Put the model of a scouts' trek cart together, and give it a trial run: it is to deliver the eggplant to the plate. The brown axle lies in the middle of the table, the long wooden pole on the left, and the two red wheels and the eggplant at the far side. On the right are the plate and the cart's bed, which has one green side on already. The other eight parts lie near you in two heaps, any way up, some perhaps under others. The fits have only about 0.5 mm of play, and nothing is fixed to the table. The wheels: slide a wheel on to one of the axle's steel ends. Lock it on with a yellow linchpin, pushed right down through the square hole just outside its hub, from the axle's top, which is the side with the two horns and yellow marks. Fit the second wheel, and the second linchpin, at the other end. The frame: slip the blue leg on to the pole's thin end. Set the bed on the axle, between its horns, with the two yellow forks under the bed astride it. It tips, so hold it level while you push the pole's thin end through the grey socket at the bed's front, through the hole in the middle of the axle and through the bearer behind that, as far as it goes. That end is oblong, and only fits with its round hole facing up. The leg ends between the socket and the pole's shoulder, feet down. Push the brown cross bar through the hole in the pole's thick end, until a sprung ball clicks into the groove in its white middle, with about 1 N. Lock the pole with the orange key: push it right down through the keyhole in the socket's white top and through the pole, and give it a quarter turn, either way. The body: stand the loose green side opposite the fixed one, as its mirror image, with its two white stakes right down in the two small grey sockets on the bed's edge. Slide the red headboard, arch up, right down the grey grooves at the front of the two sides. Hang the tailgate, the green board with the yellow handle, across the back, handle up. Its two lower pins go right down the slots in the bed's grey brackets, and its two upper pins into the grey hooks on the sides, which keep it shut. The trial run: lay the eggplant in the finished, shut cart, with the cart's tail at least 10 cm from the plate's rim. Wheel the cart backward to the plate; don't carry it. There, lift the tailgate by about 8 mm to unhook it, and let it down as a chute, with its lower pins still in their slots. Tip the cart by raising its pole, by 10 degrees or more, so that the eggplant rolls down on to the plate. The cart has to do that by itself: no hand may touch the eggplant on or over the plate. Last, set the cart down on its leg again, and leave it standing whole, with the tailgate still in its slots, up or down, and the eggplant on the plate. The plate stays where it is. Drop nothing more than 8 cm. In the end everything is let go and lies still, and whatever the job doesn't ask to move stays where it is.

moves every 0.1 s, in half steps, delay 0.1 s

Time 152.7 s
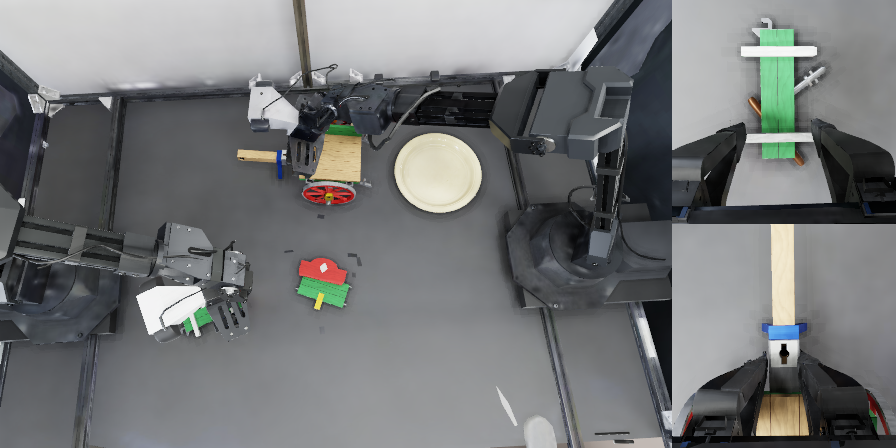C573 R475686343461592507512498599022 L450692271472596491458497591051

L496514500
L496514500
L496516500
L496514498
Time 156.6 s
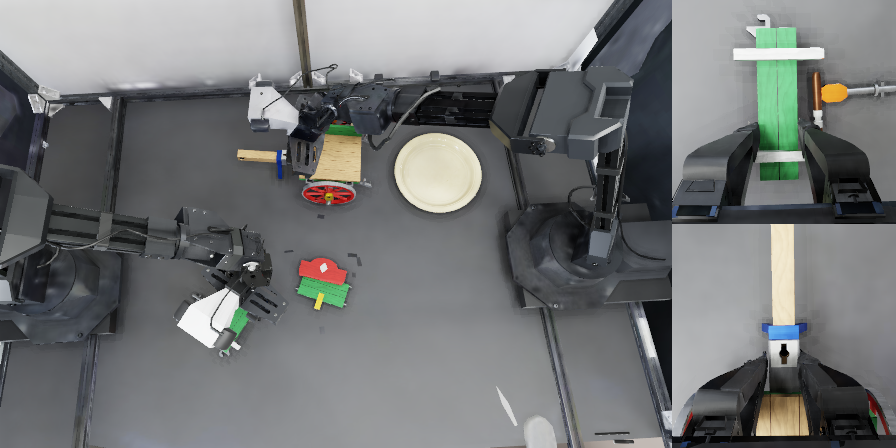C573 R475686343461592507512498599022 L461694269483595473414499551029

L550496500496450496490
L548498500496450496490
L548498502496452496490
L536496502498468498490
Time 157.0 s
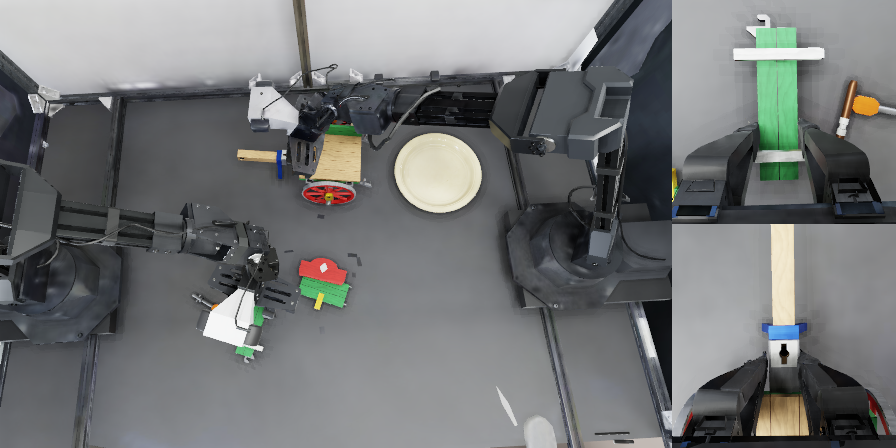C573 R475686343461592507512498599022 L466695269491594468403499525029

L526500503498482498490
L518506505498488498490
L514510505498490498490
L512510505500490498490
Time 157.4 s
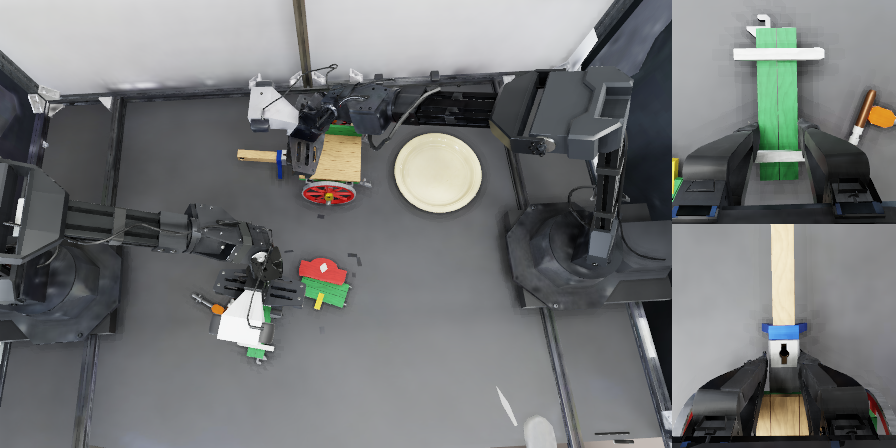C573 R475686343461592507512498599022 L468697268493594466401499516029

L508512504500492498490
L504512504498492500490
L504512504498492500490
L504506504498494500490
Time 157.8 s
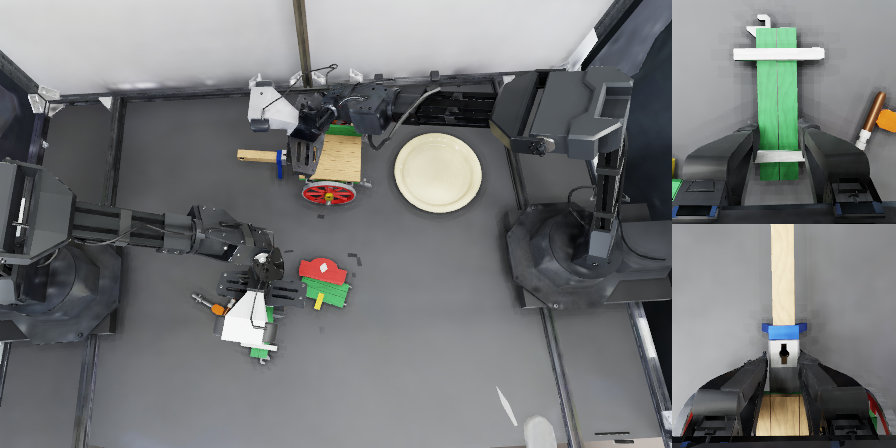C573 R475686343461592507512498599022 L469700268494594466401499513029

L506500504
L508496506
L506496506
L506496506
L506496504
L506496504
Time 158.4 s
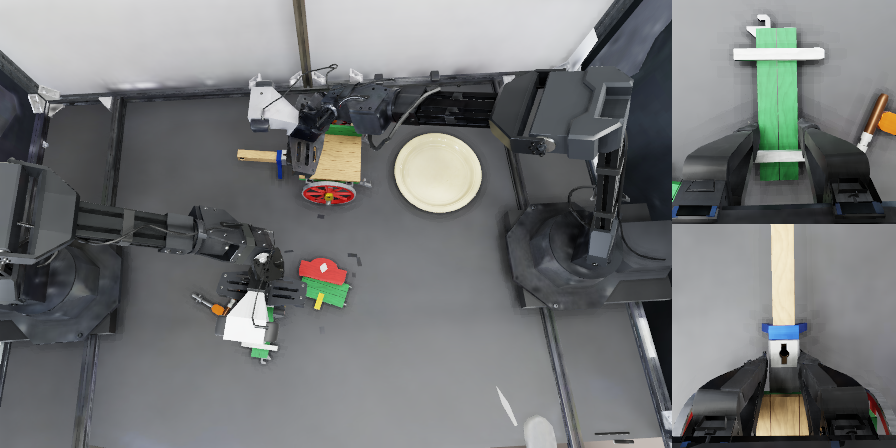C573 R475686343461592507512498599022 L469700269494594465401498512029

L506496502
L506496502
L504496500
L504498500
L504498500
L504498500
hold
